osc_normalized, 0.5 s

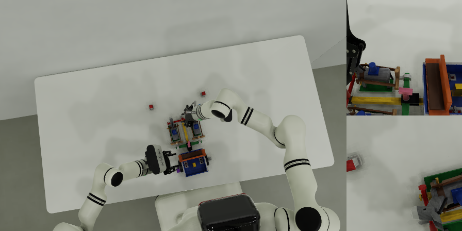R 406 -2 104, 10 33 -94, -97 25 -1, 23. L 250 82 119, 1 -65 -76, -100 0 -1, 40. Camera 222 81 1385, 16 -3 -99, -25 -97 -1

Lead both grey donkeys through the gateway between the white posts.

[-0.109, -0.085, 0.291, 0.000, -0.043, -0.531, 0.20, 0.198, -0.046, -0.044, 0.155, 0.102, 0.498, 0.11]
